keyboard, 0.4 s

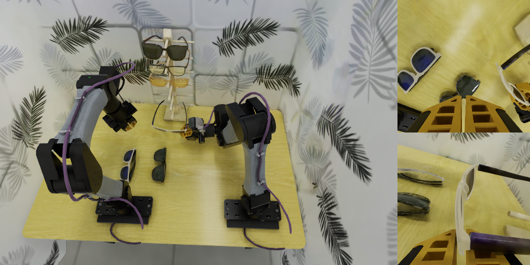R -70 802 484, -99 15 0, -4 -25 97, 4. L -250 696 451, 15 98 11, 73 -18 66, 0. Camera 871, 0 86 52, 100 0 0

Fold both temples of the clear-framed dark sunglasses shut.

R> r6 s55 k4 x4 L> d9 r5 w12 q6 l2
